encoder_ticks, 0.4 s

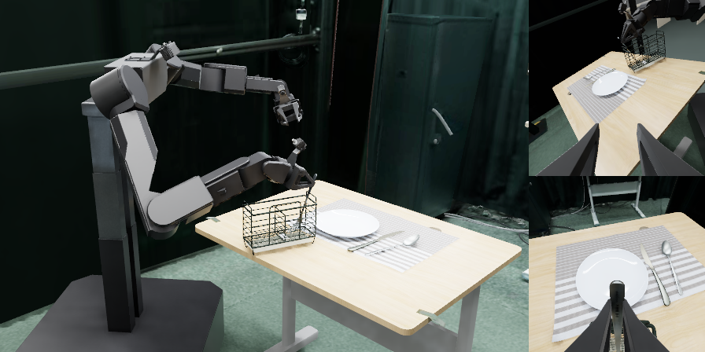R joints -28 29 34 -100 -39 -4 44, 525 -119 181, 75 47 -46, 53 -85 0, 10. L joints 50 -64 -52 65 0 -65 61, 444 372 234, 25 -95 -21, -93 -17 -32, 36. Camera 560 -1767 802, -10 93 -34, 99 10 0
1731,2374,2433,908,1608,2002,2551,10,2620,1317,1458,2785,2045,1307,2747,36

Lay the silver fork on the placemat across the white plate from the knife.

1613,2360,2400,823,1575,1960,2719,0,2620,1317,1458,2785,2045,1307,2747,37
